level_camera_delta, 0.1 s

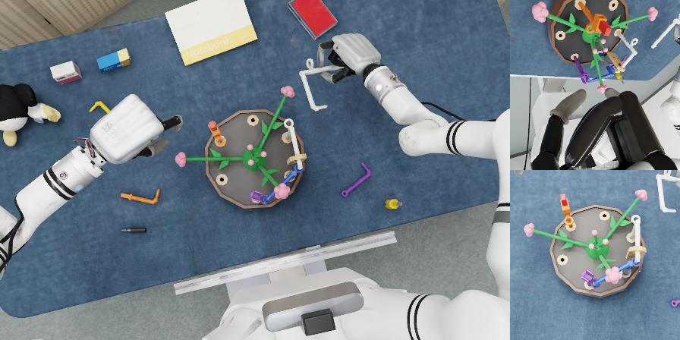R 160 874 328, -73 65 -21, -30 -3 95, 10, tips -19 104 110, -36 115 135, -30 83 79, -44 83 63, -60 81 54. L -156 696 134, 62 77 -14, 64 -40 65, 23, tips 17 98 119, 42 120 139, 32 81 77, 43 81 61, 56 86 48. Camera 1008, 0 99 10, 100 0 0

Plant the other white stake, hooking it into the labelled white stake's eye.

R459466487496490512490t500500500 L525459514498498486499t500500499i500500500
